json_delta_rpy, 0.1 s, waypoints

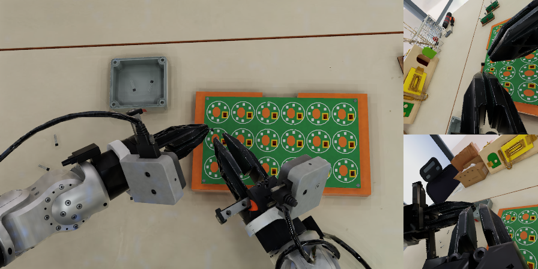R 306 13 115, 85 53 0, 50 -81 -31, 9. L 323 42 109, 50 -80 -32, -76 -22 -62, 2. Camera 163 -12 690, 26 9 -96, 1 -100 -8

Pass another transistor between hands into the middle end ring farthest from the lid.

{"right": {"position": {"x": 0.4, "y": -0.7, "z": -0.6}, "rotation": {"roll": 0.1, "pitch": 0.0, "yaw": 0.0}, "grip": 0.12}, "left": {"position": {"x": 1.0, "y": 0.5, "z": 0.9}, "rotation": {"roll": 0.5, "pitch": -0.8, "yaw": -0.3}, "grip": 0.00}}
